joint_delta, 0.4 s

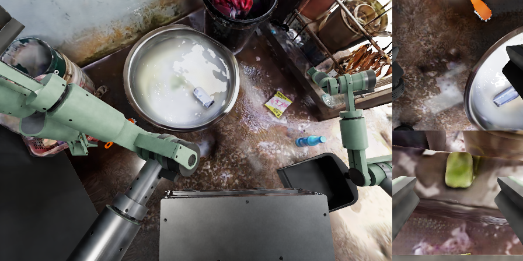R joints 138 -86 -88 -57 -27 81 61, 693 -458 182, 46 -53 -72, -76 -65 0, 64. L joints 10 108 -135 -102 81 143 -31, 397 452 401, -2 -3 -100, 100 3 -2, 75. Camera 312 200 896, 17 -8 -98, 0 -100 8

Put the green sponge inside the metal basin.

R524522499639490390553499
